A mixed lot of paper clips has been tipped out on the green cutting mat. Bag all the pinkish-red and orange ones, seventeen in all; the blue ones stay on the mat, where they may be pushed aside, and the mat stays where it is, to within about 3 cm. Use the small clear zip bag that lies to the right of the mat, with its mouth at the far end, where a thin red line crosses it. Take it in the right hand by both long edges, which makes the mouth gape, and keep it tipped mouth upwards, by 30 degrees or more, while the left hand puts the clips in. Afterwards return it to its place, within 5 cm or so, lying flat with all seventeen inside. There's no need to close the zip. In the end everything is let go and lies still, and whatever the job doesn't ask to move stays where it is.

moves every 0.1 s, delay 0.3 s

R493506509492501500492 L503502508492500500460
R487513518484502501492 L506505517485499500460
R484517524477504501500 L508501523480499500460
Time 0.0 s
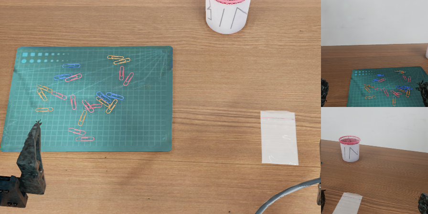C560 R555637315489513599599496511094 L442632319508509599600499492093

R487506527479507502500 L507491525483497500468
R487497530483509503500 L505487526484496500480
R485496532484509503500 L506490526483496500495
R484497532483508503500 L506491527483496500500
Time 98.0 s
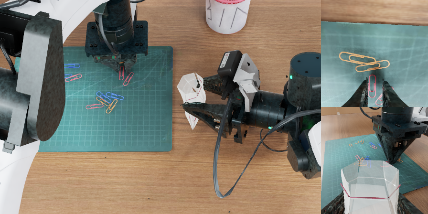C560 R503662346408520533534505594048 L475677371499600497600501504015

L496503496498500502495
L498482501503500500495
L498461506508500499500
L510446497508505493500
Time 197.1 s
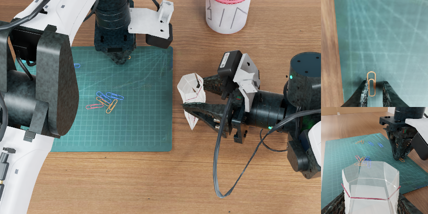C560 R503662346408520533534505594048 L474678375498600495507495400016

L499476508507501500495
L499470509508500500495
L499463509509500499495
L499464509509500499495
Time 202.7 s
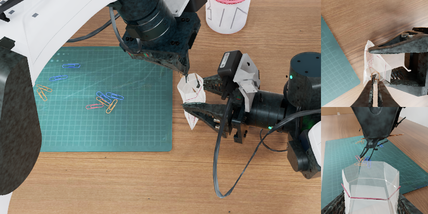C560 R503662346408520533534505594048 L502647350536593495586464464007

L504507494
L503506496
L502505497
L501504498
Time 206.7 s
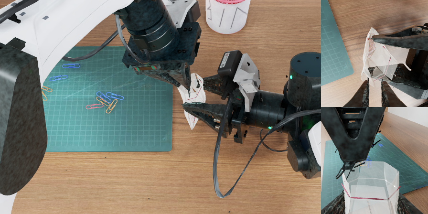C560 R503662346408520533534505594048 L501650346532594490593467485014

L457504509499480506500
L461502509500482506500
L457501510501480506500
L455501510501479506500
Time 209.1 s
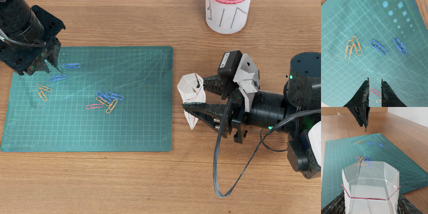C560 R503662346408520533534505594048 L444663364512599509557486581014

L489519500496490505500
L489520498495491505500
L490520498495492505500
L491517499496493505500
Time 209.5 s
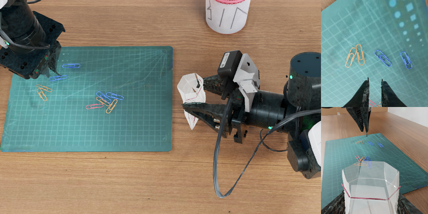C560 R503662346408520533534505594048 L443667364509599508547489587014

L491514499497495505500
L492511499497497504500
L493511498497498504500
L493510498497499504500
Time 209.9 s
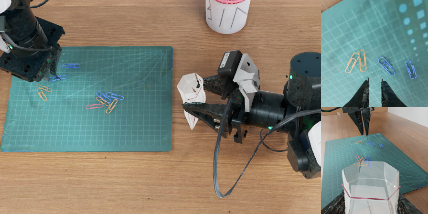C560 R503662346408520533534505594048 L442670365507600507541491591014

L493510498497499504500
L493510498497499504500
L493510498497499504500
L493510498497499504500
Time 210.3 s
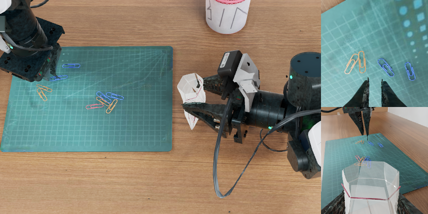C560 R503662346408520533534505594048 L442670365507600507540491591014

L493510498497499504500
L493510498497500504500
L494508498498500503500
L496504499
L497502500
L497502499
L497502499
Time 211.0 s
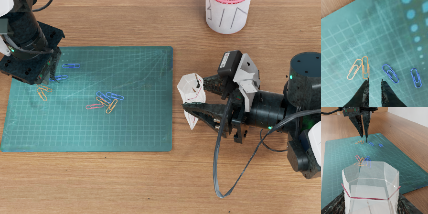C560 R503662346408520533534505594048 L441672364505600505540494592014

L497502499
L497502499
L497502499
L498502499
L498502499
L498501499
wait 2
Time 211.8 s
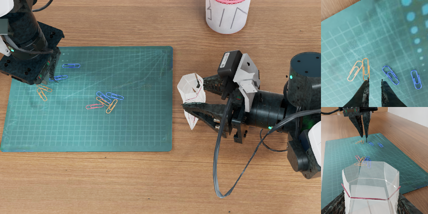C560 R503662346408520533534505594048 L440673364504600505540494592014

L502506496497501499500
L504511493495502497500
L504515492494502497500
L504515492494502498500
L504514493495502498500
L504513493495501498500
L504515492495501497500
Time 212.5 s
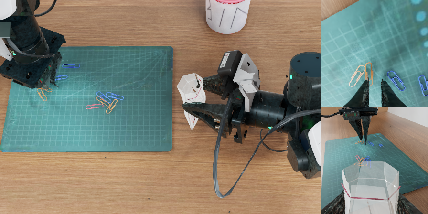C560 R503662346408520533534505594048 L440675364503600503540496592014

L504518491494501497500
L504517490494501497495
L504516491494501498495
L504515492495501498495
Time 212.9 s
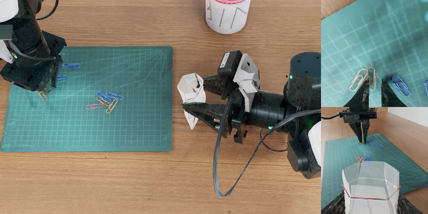C560 R503662346408520533534505594048 L440677363503600501540498592014

L503512493495501498495
L504509493496501498495
L504506494497501498495
L504485500503501498495
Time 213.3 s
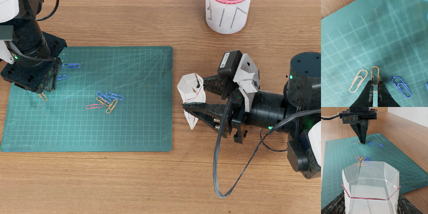C560 R503662346408520533534505594048 L440678363504600500540499592007

L504464506509502498507
L504458507510502498500
L504452510512502498500
L504461508510501498500
L504473505507501498500
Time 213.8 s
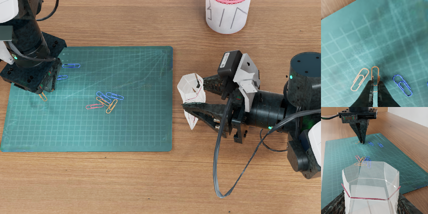C560 R503662346408520533534505594048 L440676363504600501540497591007

L504481503504501498500
L504483502504501498500
L504483503504501498500
L504483503504501498500
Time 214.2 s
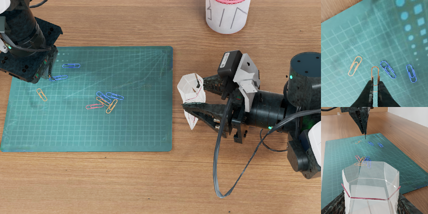C560 R503662346408520533534505594048 L440670364504600508540492591007

L504483503504501498500
L504483503504501498500
L504482503504501498500
L503484503504501498500
L503487503503501498500
L502492502
L501493502
L501493503
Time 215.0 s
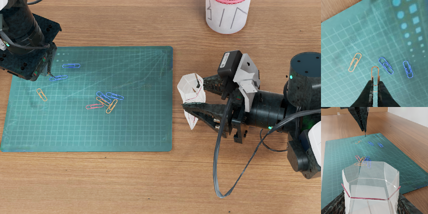C560 R503662346408520533534505594048 L441667364504599509540490591007

L501493503
L501493503
L501493503
L501493503
L501493503
L500493503
L500494503
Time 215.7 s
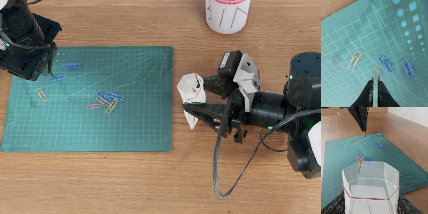C560 R503662346408520533534505594048 L441667364505599509541490591007

L500495503
L499497503
L499498503
L499497503
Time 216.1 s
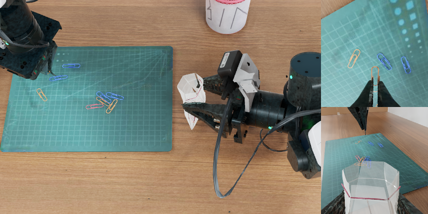C560 R503662346408520533534505594048 L441666364506599510541489590007

L499497503
L510493501503508499500
L520488498504515498500
L529485495505522498500
L534487492504525497500
L533492489503526497500
L532494487502526497500
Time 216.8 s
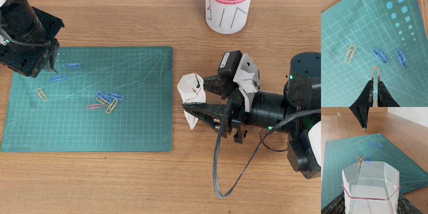C560 R503662346408520533534505594048 L443664365507599511546487588007

L532494486502526497500
L533493487502527497500
L533493486502527497500
L533493487502527497500
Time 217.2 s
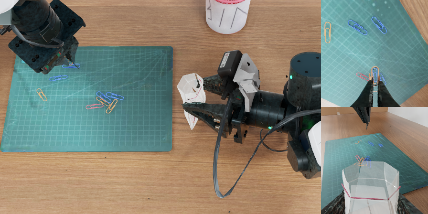C560 R503662346408520533534505594048 L454657363514598515565480573007

L533492488503526497500
L534490489504526497500
L534488491504527496500
L534486492505527496500
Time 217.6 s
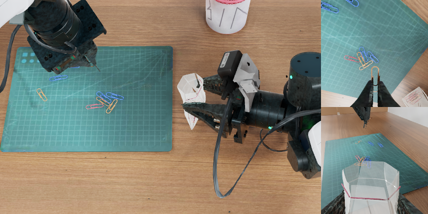C560 R503662346408520533534505594048 L465653359522597513583475549007

L534484495506527496500
L535483495506527496500
L535484495506527495500
L535486496506526495500
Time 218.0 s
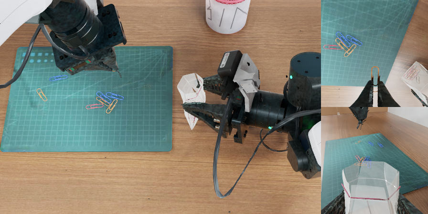C560 R503662346408520533534505594048 L475650354528596509592471525007

L536491494505526496500
L537495494504527496500
L537504494503527496500
L533512496502524497500
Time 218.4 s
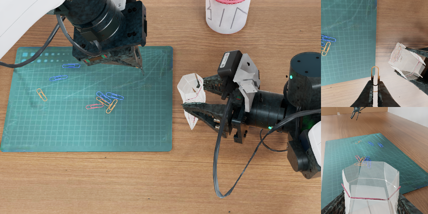C560 R503662346408520533534505594048 L484644351533594506594467502007

L525518496500519498500
L519522497497512500500
L516522499496507501500
L514524500495504502500
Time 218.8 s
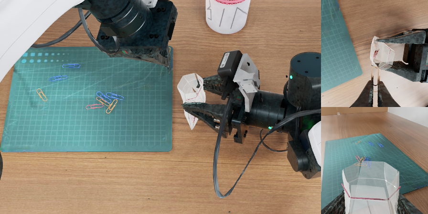C560 R503662346408520533534505594048 L496640348539592503589463473007

L512524499494503502500
L510522500494502502500
L509521501495501502500
L510521501495501502500
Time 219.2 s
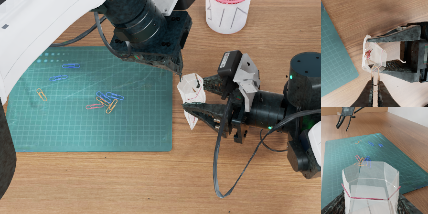C560 R503662346408520533534505594048 L500642346539592499587463466007

L510522500495501502500
L508520501495500502500
L505518501495500502500
L504515502496499501500
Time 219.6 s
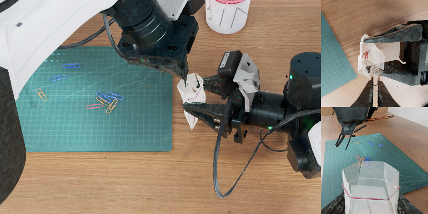C560 R503662346408520533534505594048 L502645346538593496586464465007

L504515502496499501500
L503515502496499501500
L503515502496499501500
L503515502497499501500
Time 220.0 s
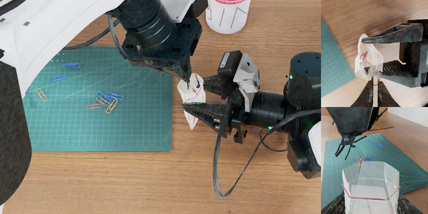C560 R503662346408520533534505594048 L503646346537593495586464465007

L503515502497499501500
L503515502496499501500
L503515502496499501500
L504515502496499501500
L504515502497499501500
L503515502497499501500
L503516501496499501500
L503516501496499501500
L503516501496499501500
L503516501496499501500
L503516502496499501500
L503513501497499501500
L503507501
L503503502
L503503502
L503503502
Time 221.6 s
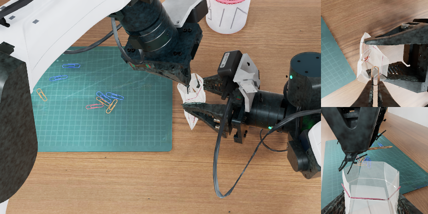C560 R503662346408520533534505594048 L503649346536593493587464467007

L503503502
L503503501
L502503501
L502503501
L502503501
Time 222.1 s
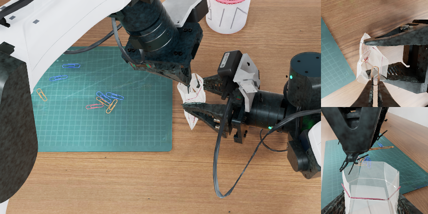C560 R503662346408520533534505594048 L503649346536593493587464467007

L502510501498501500500
L502518501497502501500
L502518500497502501500
L501514500497502501500
L501508500499502500514
L501507500499501500507
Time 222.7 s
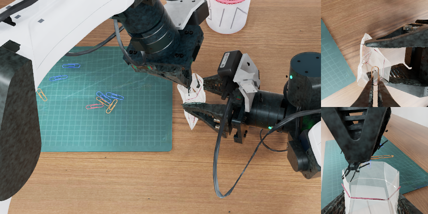C560 R503662346408520533534505594048 L503650346535593492587464467007

L501506499
L501504499
L493490501499494502500
L485475502498487504500
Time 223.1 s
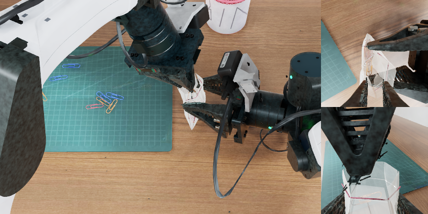C560 R503662346408520533534505594048 L503653346535593490587464467016

L471474506499482506508
L461477511501481506508
L458482512502482506505
L454487510503483506500
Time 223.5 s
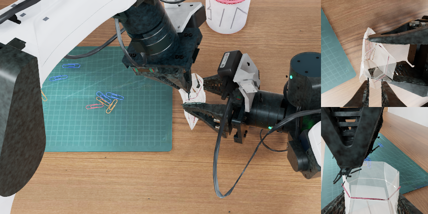C560 R503662346408520533534505594048 L502651345533594488590465473016

L453494506502484506500
L449500503501484506500
L460501503501488505500
L460503502500488506500
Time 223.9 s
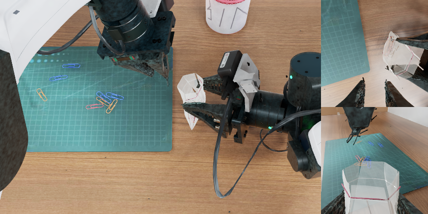C560 R503662346408520533534505594048 L493648349530595493594470487022

L458503502501488506500
L451505502501485506500
L459502501501488505500
L459502500501488506500
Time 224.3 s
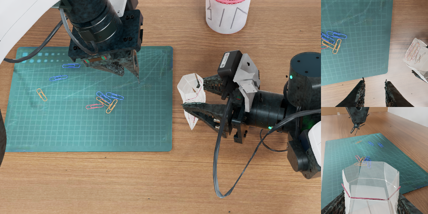C560 R503662346408520533534505594048 L481650351526596496596474499022

L458503501501488506500
L451505501500486507500
L459502500500488506500
L460504500500488506500
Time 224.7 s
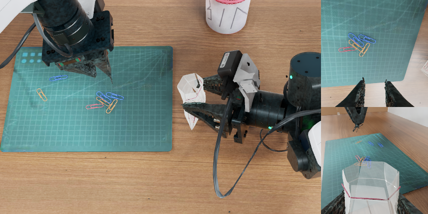C560 R503662346408520533534505594048 L468654354523597498597478513022

L459508500500487506500
L453511500499485507500
L455518500498482508500
L463524500498483508500
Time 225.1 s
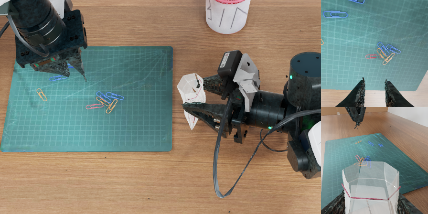C560 R503662346408520533534505594048 L457656357519598501595481524022

L471528497496484507500
L478531495494485506500
L483530494494487506500
L487528494494489505500
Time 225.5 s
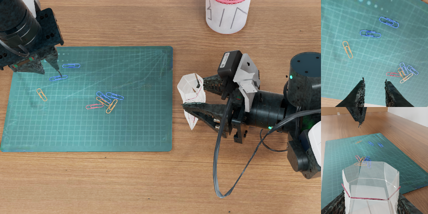C560 R503662346408520533534505594048 L446659360513599507591485538022

L489524493495490505500
L490522493495492505500
L491520492495493504500
L492520492495493504500
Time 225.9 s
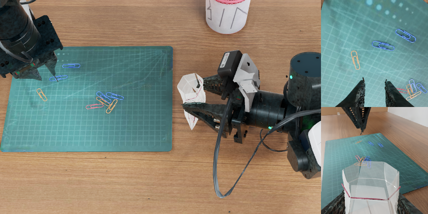C560 R503662346408520533534505594048 L443665362509599507587488548022

L492520492495493504500
L492519492495494504500
L492517491496496504500
L493514491496497503500
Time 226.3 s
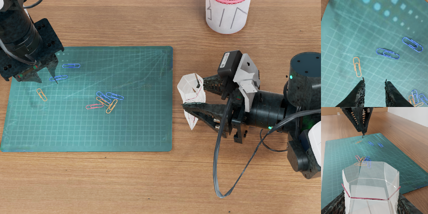C560 R503662346408520533534505594048 L442668362507600507584490553022

L493512490496498503500
L494511491496498503500
L494511491496498503500
L494511491496498502500
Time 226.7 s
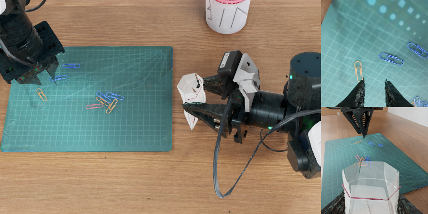C560 R503662346408520533534505594048 L442670363506600506582491556022

L494511491496499502500
L494511491496499502500
L494511491496499502500
L495511491496499502500
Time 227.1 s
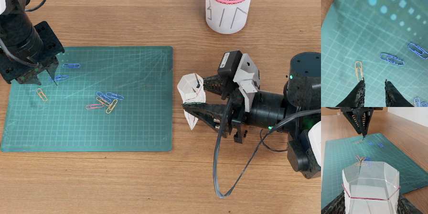C560 R503662346408520533534505594048 L441670363506600506582491556022

L495511491496499502500
L495509492496499502500
L495508493497499502500
L495507494497499502500
L496507494497499502500
L496507494497499502500
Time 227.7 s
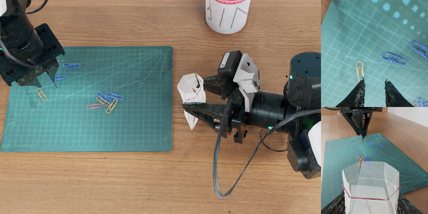C560 R503662346408520533534505594048 L441671362506600505582492557022

L495507494497499502500
L495506494497499502500
L496506494497499502500
L496506494498499502500
L495506494498499502500
L495506494497499502500
L496506494498499502500
L496505495498499502500
L496506495498499502500
L492508494497499504500
L489510494495499507500
L490514493494499506500
L491516493494499505500
L494513495496499503500
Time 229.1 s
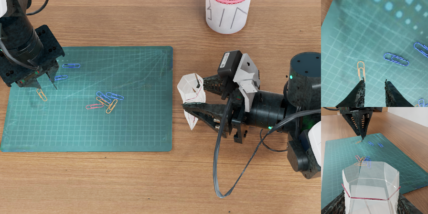C560 R503662346408520533534505594048 L441671362505600505582493557022

L495512495496499503500
L495513494496499502500
L496515494495499502500
L496515494495499502500
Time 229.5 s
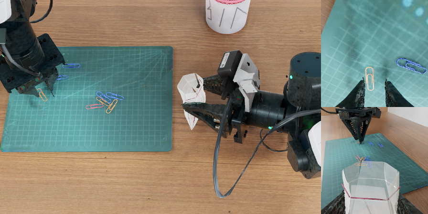C560 R503662346408520533534505594048 L440676360502600500582499557022

L496516493495499502500
L496514494495499502495
L496513494496499502495
L495512494496499502494
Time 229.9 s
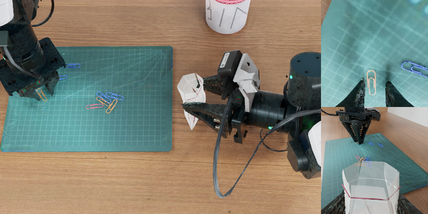C560 R503662346408520533534505594048 L439678359501600498582500557022

L495512493496499503494
L495509494497499503494
L494506495497499503495
L493485501503499503495
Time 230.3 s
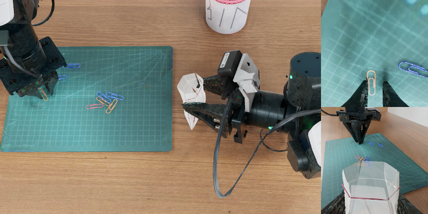C560 R503662346408520533534505594048 L440678360502600498582499557015

L493464507510499503495
L507458504510505501495
L522454501510511498495
L523466496507512498495
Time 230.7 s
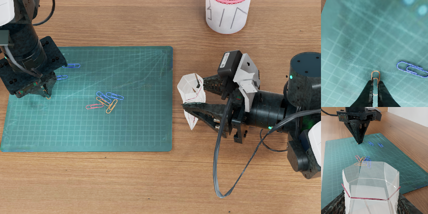C560 R503662346408520533534505594048 L440677360502600499582499557007

L531475493504516496507
L534477489503518495500
L529478490503516495500
L532474491504517494500
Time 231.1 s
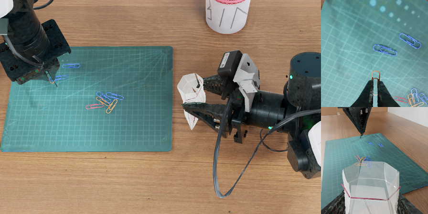C560 R503662346408520533534505594048 L445667362504600507586493550007

L534472490504518493500
L530475492504516494500
L533472494505517493500
L536468495506518492500
